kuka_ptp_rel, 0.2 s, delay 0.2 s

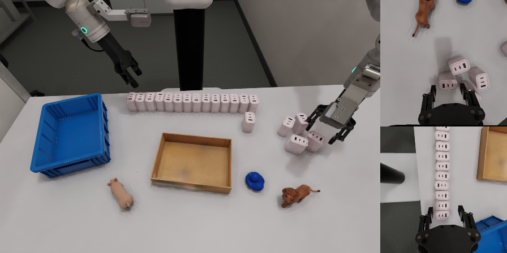R joints 82 62 -108 -106 32 25 42, 370 -159 132, 8 42 -90, 100 1 9, 57. L joints -71 42 90 -50 -34 45 -51, 539 352 71, 12 -12 -99, -71 -71 -1, 55. Camera 848 7 510, -61 -1 -79, 0 100 -2

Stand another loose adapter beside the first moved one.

R: GRIP(58.2)
L: PTP_REL {A1 0.87, A2 -0.37, A3 -0.13, A4 0.79, A5 -0.17, A6 -0.94, A7 0.65}
L: GRIP(32.4)
